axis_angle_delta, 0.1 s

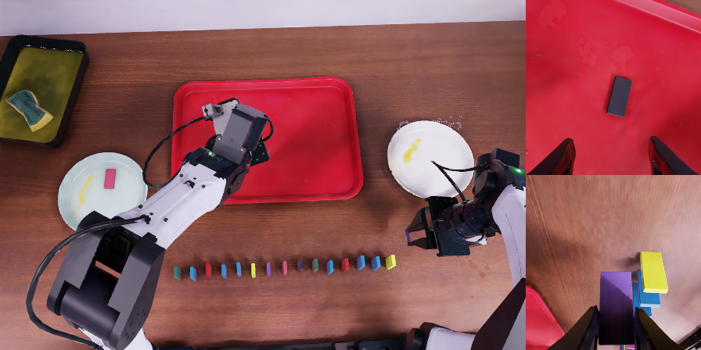R 211 -259 89, 1 42 -91, -100 -5 -3, 20. L 420 50 87, 62 -12 -78, 18 -94 29, 46. Camera 27 28 902, 36 -1 -93, -4 -100 0

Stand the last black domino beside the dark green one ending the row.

right position: -2.0 -1.2 -1.2; rotation: 0.98 -0.19 0.12 9.6; gripper: 1.3
left position: 2.7 -1.6 -1.1; rotation: 0.70 -0.54 -0.46 13.6
